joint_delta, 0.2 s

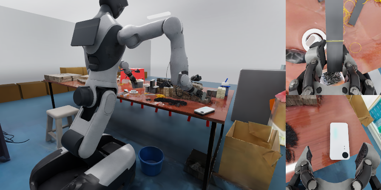R joints -121 16 47 -93 34 1 -47, 280 -658 128, 75 -36 -55, -38 -92 8, 103. L joints 71 -77 -55 -104 75 13 -68, 435 64 134, 52 -23 -82, -41 -91 0, 30. Camera -735 -868 381, 79 56 -25, 58 -81 1

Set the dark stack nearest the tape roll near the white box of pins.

R500500500500500500500501 L519571509458421355526470
